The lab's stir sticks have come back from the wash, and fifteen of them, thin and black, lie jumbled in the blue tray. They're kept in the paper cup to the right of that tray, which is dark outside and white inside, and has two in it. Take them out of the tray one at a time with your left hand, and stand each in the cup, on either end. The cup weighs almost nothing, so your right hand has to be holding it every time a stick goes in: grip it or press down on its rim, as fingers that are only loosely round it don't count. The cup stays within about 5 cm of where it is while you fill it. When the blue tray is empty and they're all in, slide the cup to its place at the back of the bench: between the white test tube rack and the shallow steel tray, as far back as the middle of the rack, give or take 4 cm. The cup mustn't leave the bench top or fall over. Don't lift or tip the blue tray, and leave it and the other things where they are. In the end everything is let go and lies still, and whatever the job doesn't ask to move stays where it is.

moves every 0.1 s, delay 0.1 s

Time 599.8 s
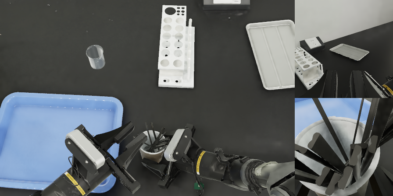C561 R493707330418541540545501589054 L488659322571506570570503429013

L497508502
L498508502
L498508502
L498508502
L498506502
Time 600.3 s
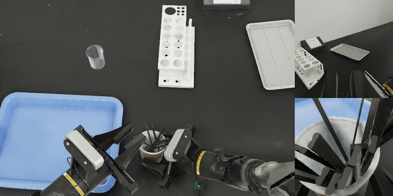C561 R493707330418541540545501589054 L487659322571506570570503429013

L499505502
L500504501
L500503501
hold
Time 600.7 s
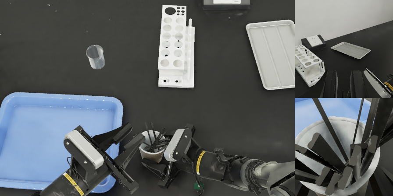C561 R493707330418541540545501589054 L487660322570508571571503430013

hold
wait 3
R502501501
R505501503501499500500
R508501505501500500500
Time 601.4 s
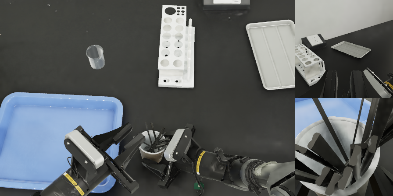C561 R493707330418541541545501589054 L487661322570508571571503430013

R510501506500501500500
R511502507500502500500
R513502508500503501500
R516502509500504501500
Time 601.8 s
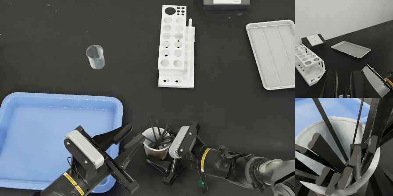C561 R497707333419540543547501588054 L487661322570508571571503430013

R518503510500505500500
R521504512500506500500
R523504514500506500500
R526503517500507500500
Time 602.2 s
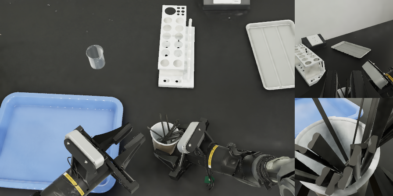C561 R502707336421540547551501586054 L487661322570508571571503430013

R527503518499508500500
R529504520499509500500
R530505522499509500500
R531505524499510500500
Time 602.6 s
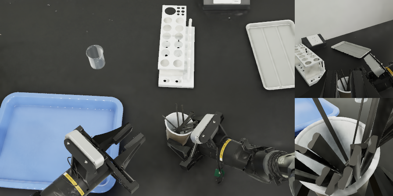C561 R511707342426540554560501580054 L487661322570508571571503430013

R530504527500510500500
R530503530500510499500
R530503532500510499500
R530503533499510499500
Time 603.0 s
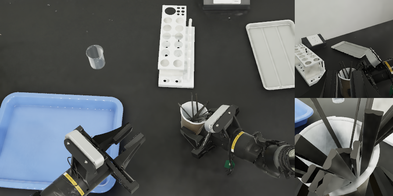C561 R521707352433539563569500573054 L487661322570508571571503430013

R529503533499510499500
R527503534499509499500
R526504534499509499500
R524503534499508499500
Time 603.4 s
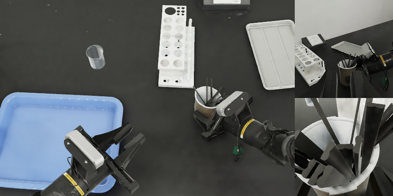C561 R529707361439539569575500566054 L487661322570508571571503430013

R524503535498508499500
R523503536498507499500
R522503537498507499500
R520503538499507499500
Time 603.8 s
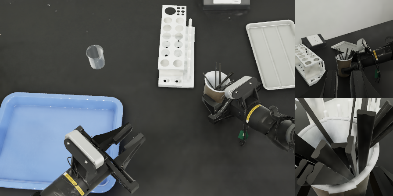C561 R537707374445539574580501559054 L487661322570508571571503430013

R519503539499507498500
R518503539498507498500
R518503540498506498500
R517503539498506498500
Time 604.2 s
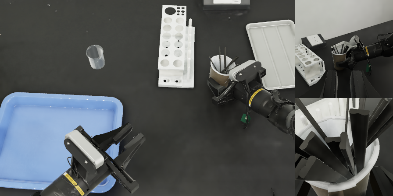C561 R541707387449538577583501555055 L487661322570508571571503430013

R516503538498506498500
R513503525498505498500
R512504522498505498500
R512503522498505497500
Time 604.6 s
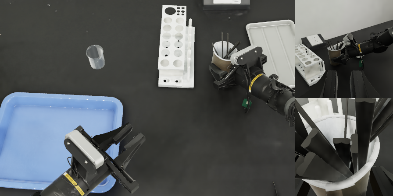C561 R542708396450538578584502554055 L487661322570508571571503430013

R512503520498505497500
R513504518498505497500
R513503517498505497500
R513503516498505497500
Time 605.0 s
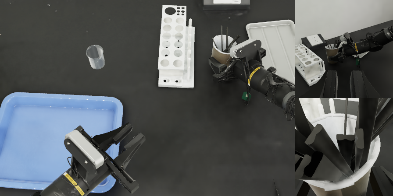C561 R543708401450538578584502553055 L487661322570508571571503430013

R513503512498505497500
R513503511498505497500
R513503512498506497500
R513503513498506497500
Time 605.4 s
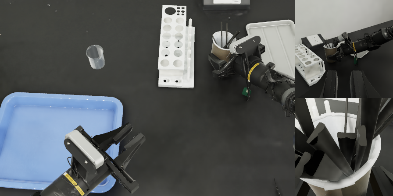C561 R543708405449538578584502554055 L487661322570508571571503430013

R514503510498506497500
R514503510498506497500
R514504510498506497500
R514504509498506497500
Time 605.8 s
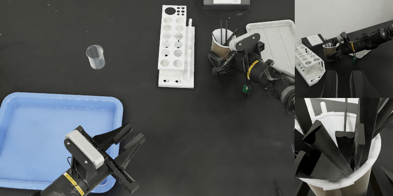C561 R543708407449538578584502554055 L487661322570508571571503430013

R514503506498506497500
R514503505498506496500
R514503505498506497500
R514503505498506497500
